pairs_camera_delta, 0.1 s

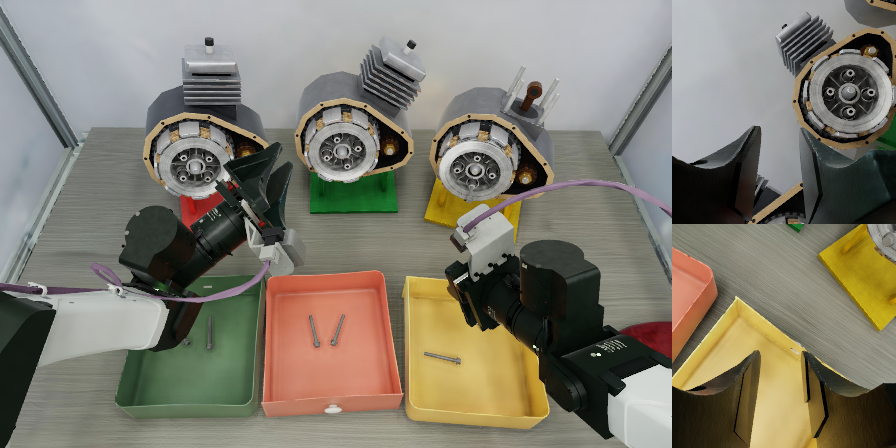R 181 79 665, -34 -35 87, 84 -53 12, 32. L -73 -80 638, 77 -61 18, 35 64 69, 31. Camera 709, 0 -60 -80

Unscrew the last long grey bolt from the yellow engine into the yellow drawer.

R: position x=+5 y=-35 z=+8 rotation rx=+6.7 ry=+9.4 rz=+13.0 grip=+1 | L: position x=+0 y=+0 z=+0 rotation rx=-0.1 ry=+0.0 rz=+0.1 grip=+1
